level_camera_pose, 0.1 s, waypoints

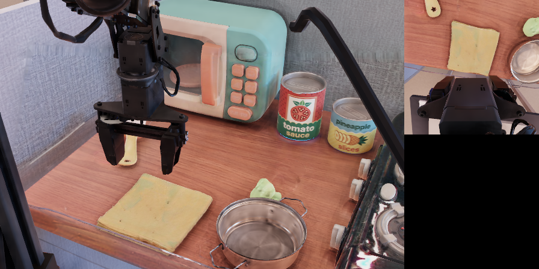R -63 324 454, -1 100 -2, 96 0 -29, 51. Camera 431, 0 55 84, 100 0 0
R484581363499600498596500471051

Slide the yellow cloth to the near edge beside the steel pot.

R484579364500600499596499473051
